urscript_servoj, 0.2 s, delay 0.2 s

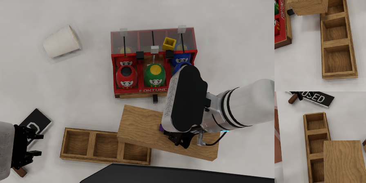R joints 51 74 34 117 -117 56 11, 259 -62 136, 12 38 -92, 96 -30 0, 12. L joints -32 -52 -12 -101 68 -12 95, 261 236 76, 21 -41 -89, -93 18 -31, 30. Camera 105 21 764, 36 -3 -93, -8 -100 0
servoj([0.8856, 1.2939, 0.6001, 2.0392, -2.0396, 0.9712, 0.1960]) # right
rq_move(207) # right
servoj([-0.5623, -0.9140, -0.2038, -1.7598, 1.1866, -0.2093, 1.6589]) # left
rq_move(134) # left

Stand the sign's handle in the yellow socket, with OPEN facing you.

servoj([1.1873, 1.6518, 0.6124, 1.7895, -2.0501, 1.0722, 0.2934]) # right
rq_move(255) # right
servoj([-0.7312, -0.9808, -0.3264, -1.5022, 1.2556, -0.8346, 1.9507]) # left
rq_move(136) # left
